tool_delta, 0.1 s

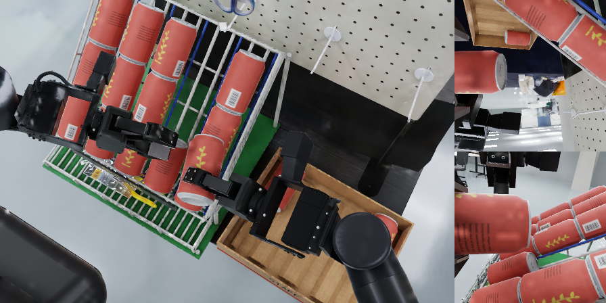R -46 789 294, -77 44 46, 48 88 -4, 64. L -98 766 351, 94 28 -18, 26 -96 -12, 71. Camera 1111, 0 91 41, 100 0 0

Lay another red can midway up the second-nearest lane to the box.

R501498499500501500460 L500500500500500500499
